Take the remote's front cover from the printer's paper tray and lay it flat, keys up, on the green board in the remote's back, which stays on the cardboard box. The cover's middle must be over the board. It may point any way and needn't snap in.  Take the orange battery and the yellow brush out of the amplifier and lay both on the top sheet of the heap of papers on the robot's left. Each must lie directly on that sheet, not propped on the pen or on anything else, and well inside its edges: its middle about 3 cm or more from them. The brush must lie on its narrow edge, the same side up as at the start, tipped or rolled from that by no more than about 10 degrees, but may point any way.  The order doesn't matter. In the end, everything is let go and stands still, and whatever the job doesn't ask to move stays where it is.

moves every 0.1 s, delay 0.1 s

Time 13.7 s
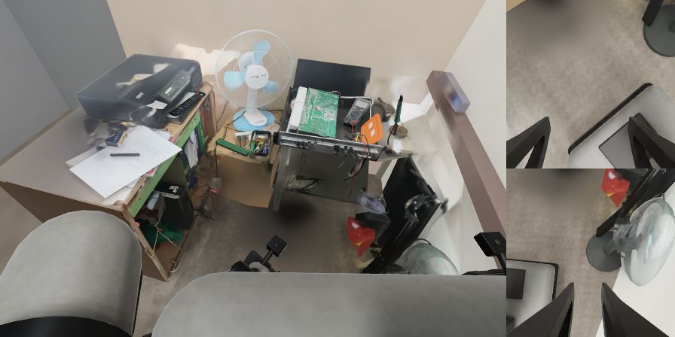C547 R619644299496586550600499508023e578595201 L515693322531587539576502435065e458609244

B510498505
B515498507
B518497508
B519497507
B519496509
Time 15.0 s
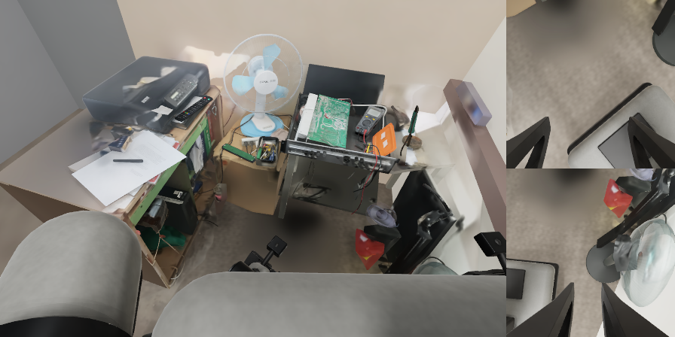C547 R622647298497586550600500508023e581598201 L519696322532587539576501435065e461612244

B519496509
B519497508
B519497508
B519497509
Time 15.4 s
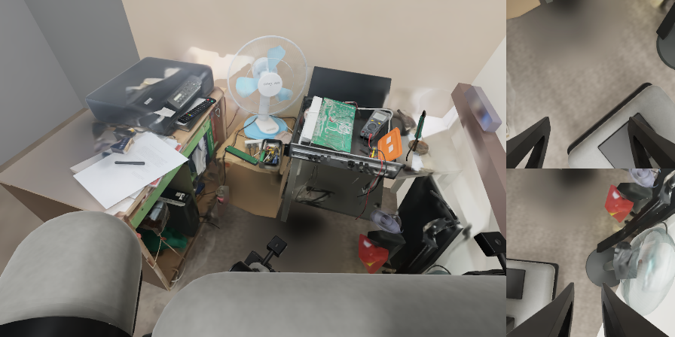C547 R620642297496586550600500508023e580592199 L516691319531587539576501435065e459606241

B519496509
B519496509
B519496509
B519496509
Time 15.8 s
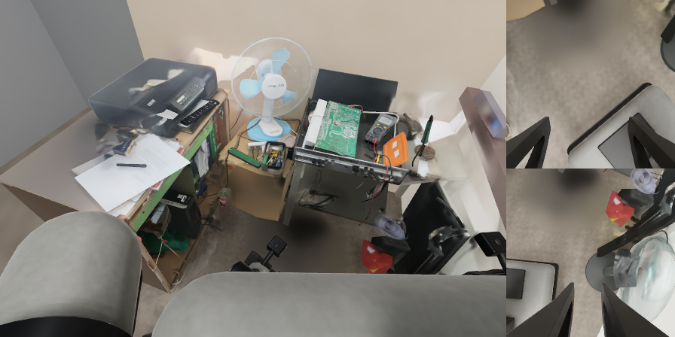C547 R617642299497586550600500507023e576593202 L514692323532587538576501434065e456607246

B519496509
B519496509
B519497509
B519497509
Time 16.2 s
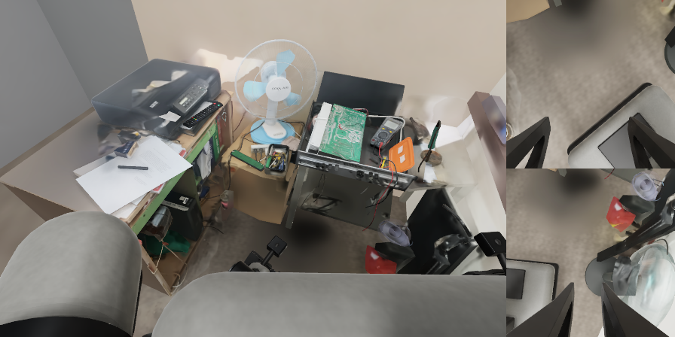C547 R618645300496586550600500509023e579596202 L515694322531587539577501436065e458610244

B519497509
B519496509
B519496509
B519496509
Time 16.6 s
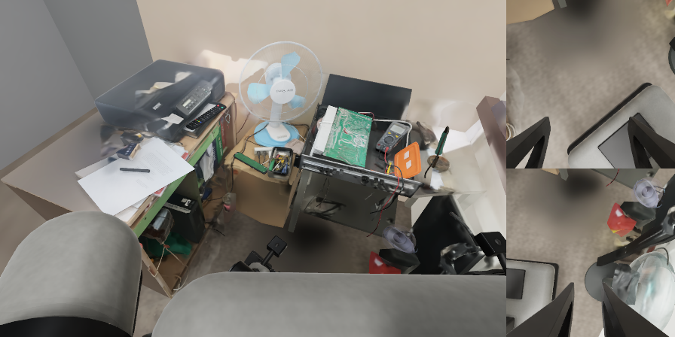C547 R615645298496586550600500508023e574596201 L511694321531587539576501435065e454609243

B518496509
B518497509
B518497509
B519497509
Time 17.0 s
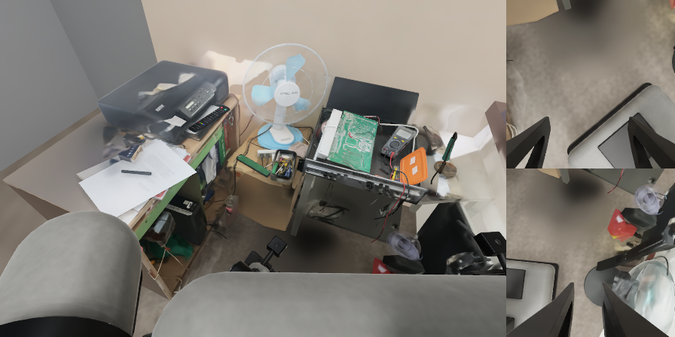C548 R619644299496586550600500509023e579595201 L515693321531587539577501436065e458609243

B519496509
B519496509
B519496508
B519496508
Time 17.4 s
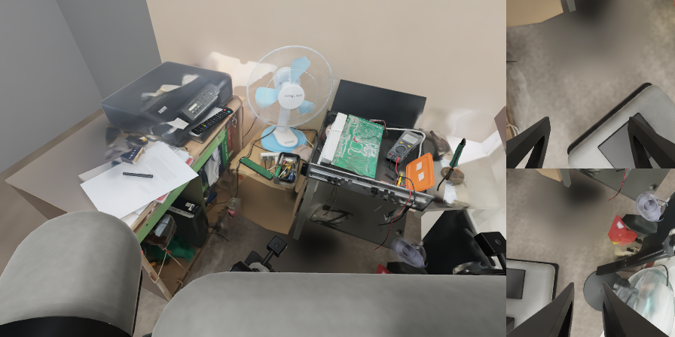C547 R619644301496586550600500509023e579595203 L515693323531587539577501436065e458609245

B519497509
B519497509
B519497509
B519497509
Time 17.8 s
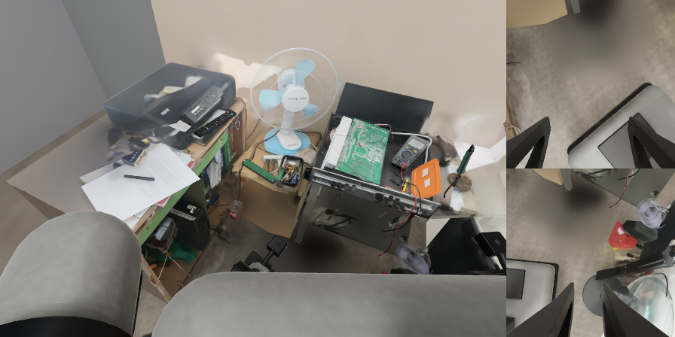C547 R617644302496586550600500509023e578595205 L514693325531587539577501436065e457608246

B519497509
B519497509
B519497509
B519497509
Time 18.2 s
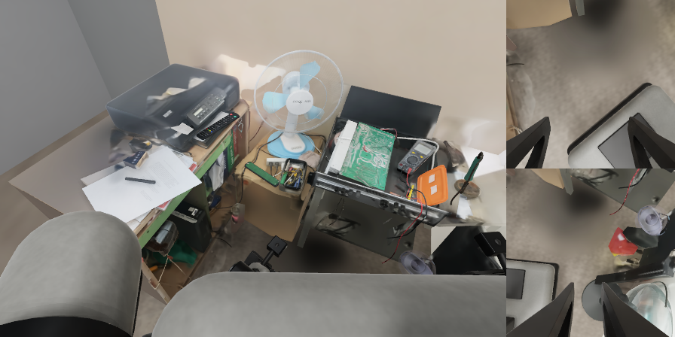C547 R618643301496586550600500508023e578593203 L515692324531587539576501435065e457607246

B519497509
B519497509
B519497509
B519498509
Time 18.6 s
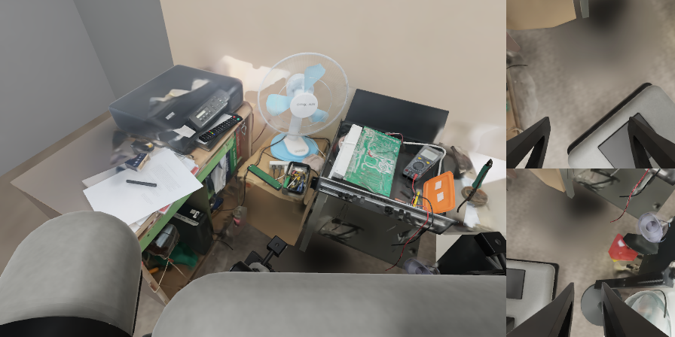C547 R619645299496586550600500508023e579596201 L516694322531587539576501435065e459609244

B519498509
B519498509
B519498509
B519497509
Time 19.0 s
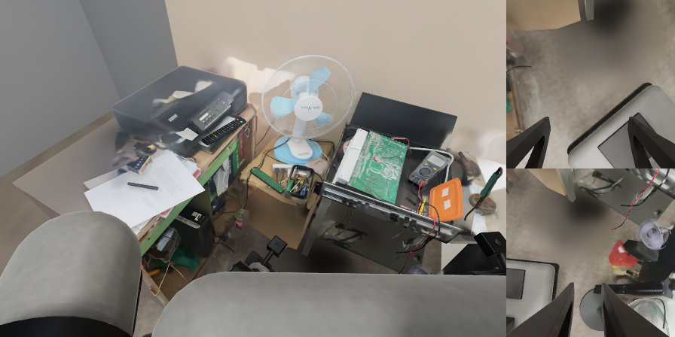C547 R619645301496586550600500509023e580596204 L516694324531587539577501436065e459610246

B519497509
B519497509
B520497509
B520498508
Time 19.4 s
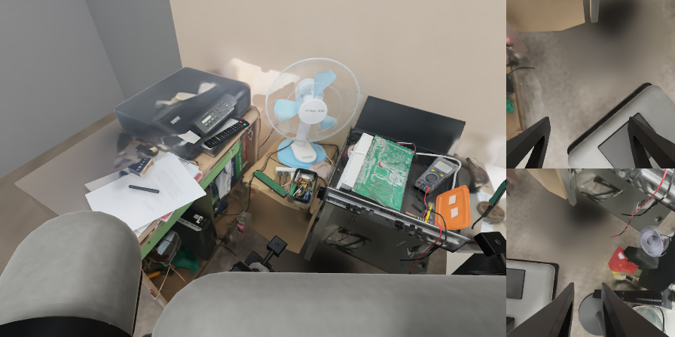C547 R619644298496586550600500508023e578595201 L515693321532587539576501435065e458608244

B520498508
B519498508
B519498509
B519497509
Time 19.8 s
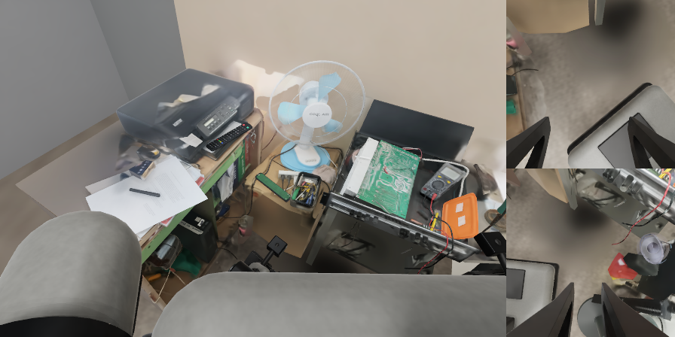C546 R621645303496586550600500509023e582595205 L518694325531587539577501436065e461609246

B519497509
B519497509
B519497509
B519498509
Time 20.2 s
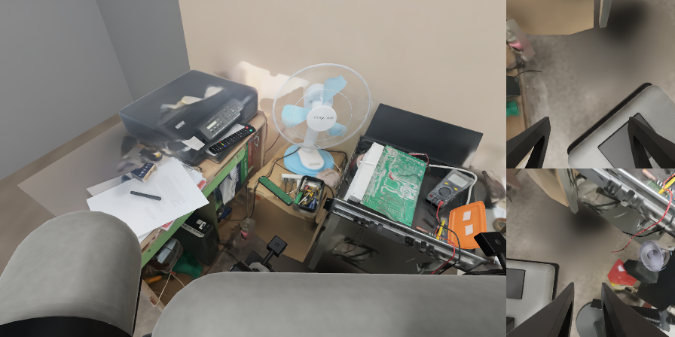C547 R617646301496586550600500509023e578596203 L514695322531587539577501436065e457610244

B519498509
B519498509
B519497509
B519497509
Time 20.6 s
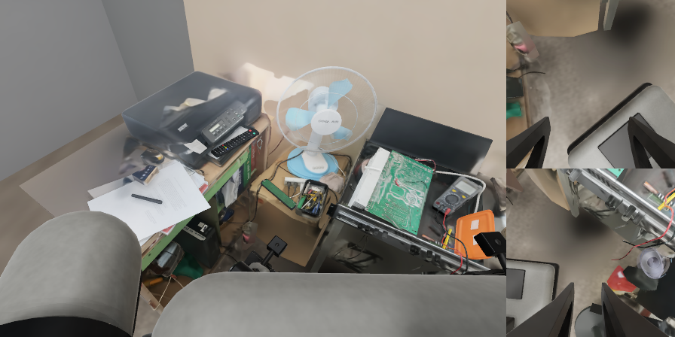C547 R619643301496586550600500508023e579594204 L515692324531587539576501435065e458607246

B519497509
B519498509
B519498509
B519498509
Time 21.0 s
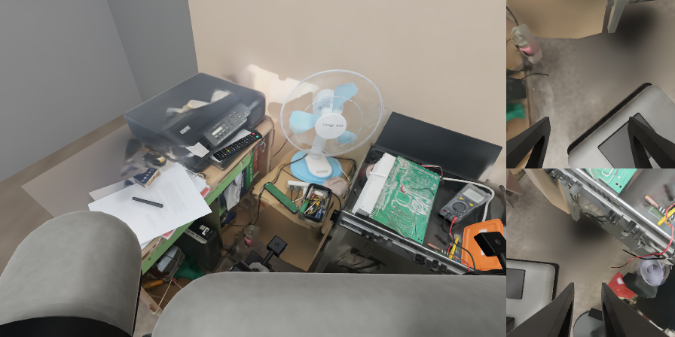C547 R621646299496586550600500508023e581597202 L518695323532587539576501435065e460611245

B519497509
B520497509
B520497509
B520497509
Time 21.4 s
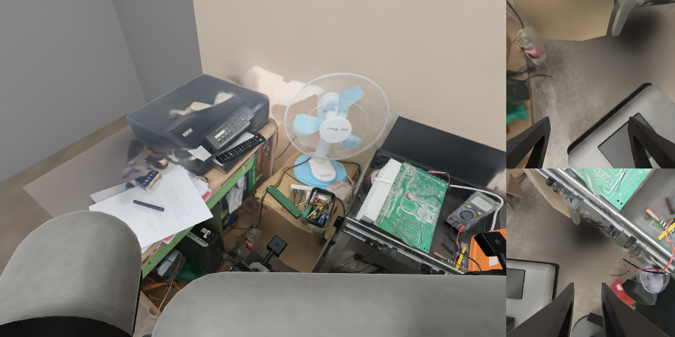C547 R623641305496586550600500509023e583591207 L519690327531587539577501436065e463605249

B519497509
B519498509
B519498509
B519498509
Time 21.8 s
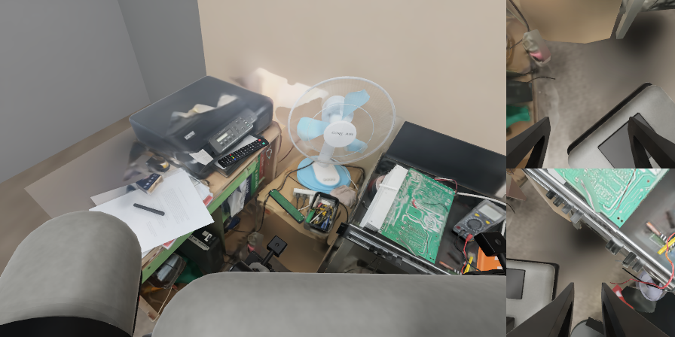C547 R618642299496586550600500508023e578593202 L515691322531587539576501435065e458606244

B519497508
B519497509
B519497509
B519497509
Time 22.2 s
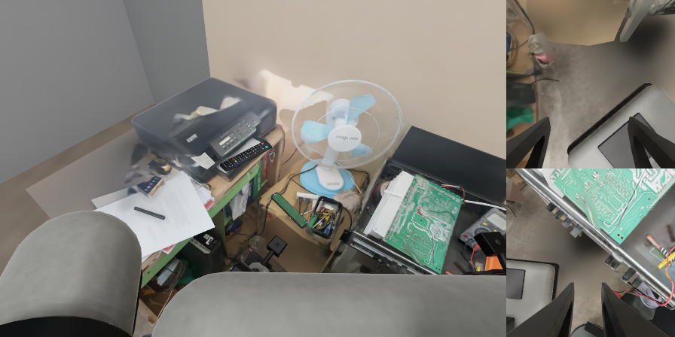C546 R618643297496586550600500508023e577594200 L514692320531587539576501435065e457607242

B519498509
B519498509
B519498509
B520497509
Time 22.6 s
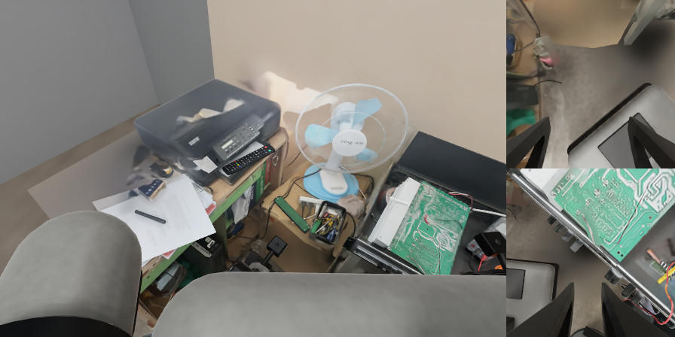C547 R618645297496586550600500508023e578596200 L515694320531587539576501435065e457609243

B520497509
B520497509
B519497508
B519497509
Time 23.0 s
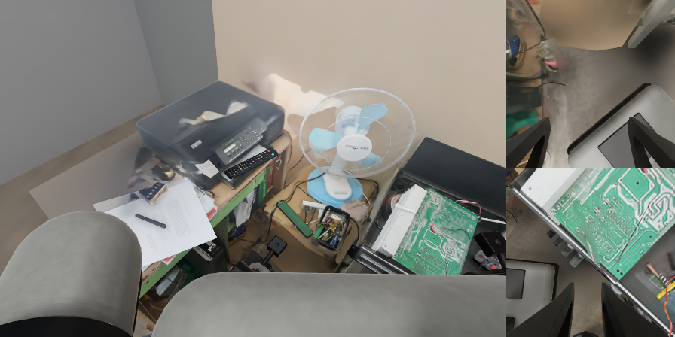C547 R618644301496586550600500509023e578594204 L514693324531587539577501436065e457608246

B519497509
B519497509
B519497509
B519498509
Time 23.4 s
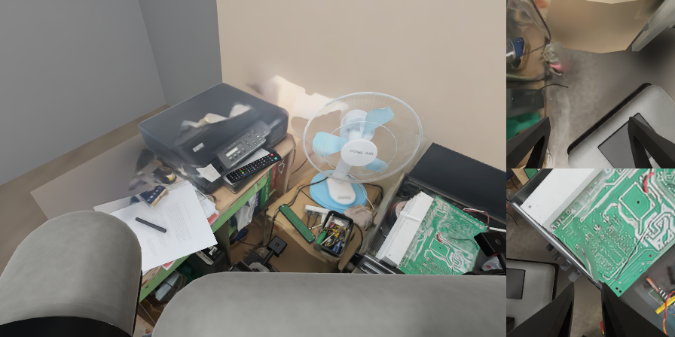C547 R619645302496586550600500508023e579596204 L516694325532587539576501435065e458610247

B519498509
B519498509
B519497508
B519497508
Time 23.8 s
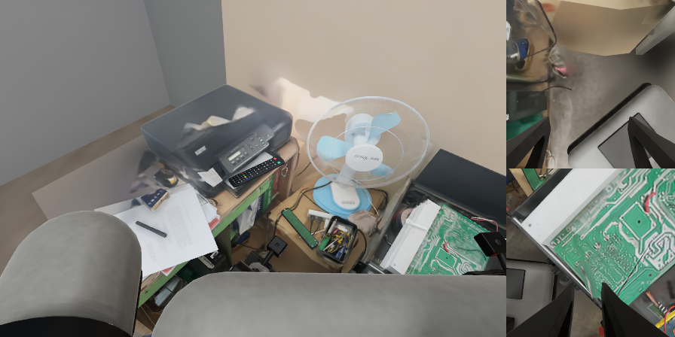C547 R619645296496586550600500509023e580596198 L515694318531587539577501436065e459610239

B519497509
B519497509
B519497509
B519497509
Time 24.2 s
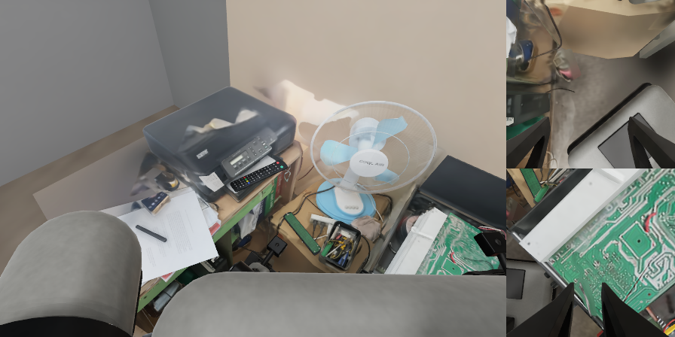C547 R618643299496586550600500509023e578593201 L514692321531587539577501436065e457607243

B519497509
B519497509
B519498509
B515498506
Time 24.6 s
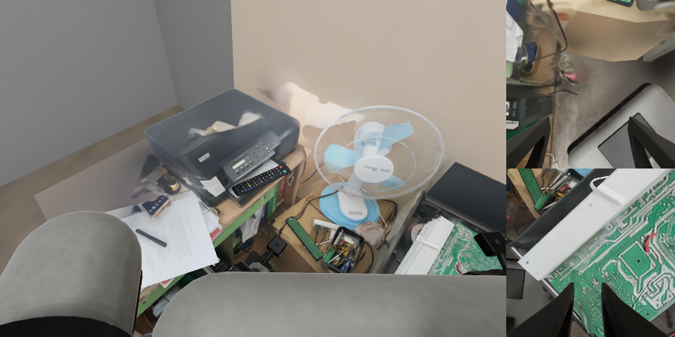C546 R619642302497586550600500508023e578593205 L515691326532587539576501435065e457606248

B510499503
B505500502
hold
hold
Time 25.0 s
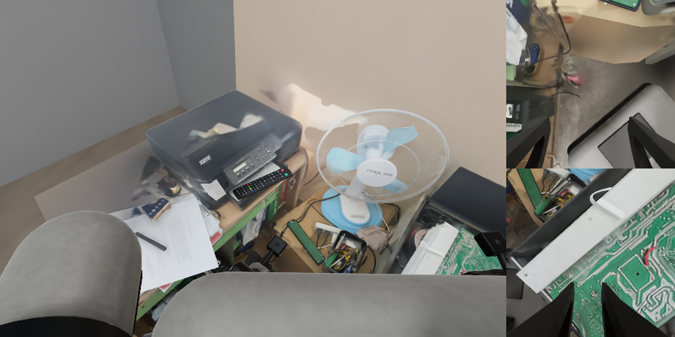C547 R618644300496586550600500508023e578595202 L514694323531587539576501435065e457609245

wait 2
R512502492499507502500
R525505484498514504500
R524504485499513504500
R521504487499513505500
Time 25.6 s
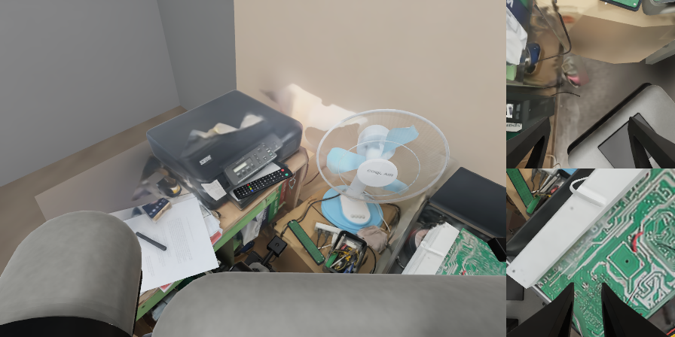C547 R624646296500587549600502498023e577596203 L514694323531587539576501435065e457609245

R525504485499515506500
R523503488499512504500
R522504486499512504500e495509512
R525505485499515506500e496510516
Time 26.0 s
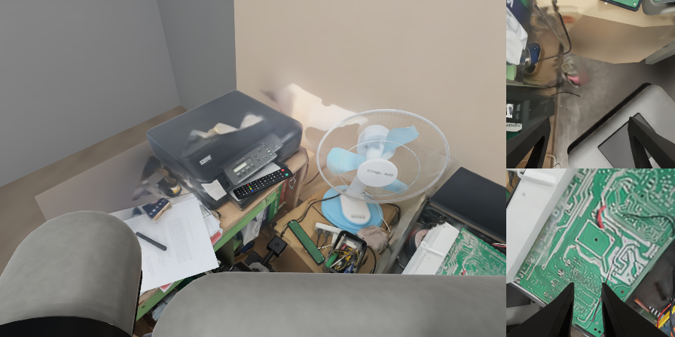C547 R633647290502588547598507481023e576598206 L514694323531587539576501435065e457609245

R524504487499513504500
R522504487499512504500
R526504484499515505500
R524503486499513504500
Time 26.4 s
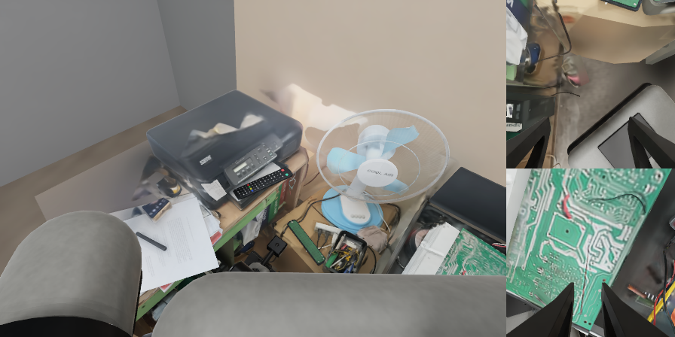C547 R642649284505589545592513463023e576601211 L514694323531587539576501435065e457609245

R522503488499512504500
R527503485498514504500
R524502487499512503500
R523502488499512503500
